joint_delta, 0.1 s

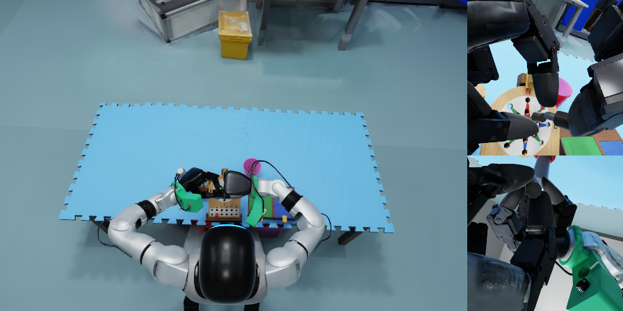R joints -52 -46 56 2 -39 -39 -22, 261 22 203, 26 47 -84, -32 87 38, 11, tips 8 78 123, 4 98 117, -42 46 51. L joints -51 67 -76 -4 -26 -18 17, 283 48 186, -20 -71 -67, -69 59 -42, 17, tips -4 -76 127, -5 -100 122, -46 -48 60. Camera -132 -2 1105, 52 -1 -85, 1 -100 2

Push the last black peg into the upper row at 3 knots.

R542510520456490582564489i500500500 L493558510494477496482507t500499500i500501500
